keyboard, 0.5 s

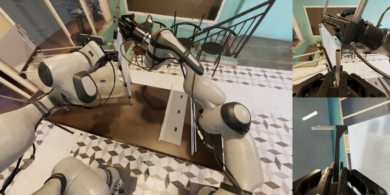R -171 258 663, -82 -36 45, -41 91 -1, 20. L -191 365 536, 34 42 85, 93 1 -37, 14. Camera 912, -6 83 56, 100 7 0

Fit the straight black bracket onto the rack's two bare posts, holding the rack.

R> a8 f8 s1 x20 L> x13
